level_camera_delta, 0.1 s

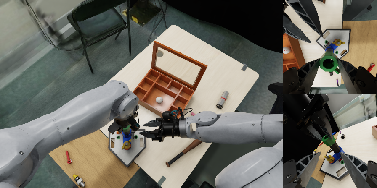R 9 774 253, -93 36 9, 29 56 78, 53. L -67 766 268, 2 100 2, -68 3 -74, 44. Camera 902, 0 88 47, 100 0 0

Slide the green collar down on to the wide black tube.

R500500500500500500499 L501502499500500500456
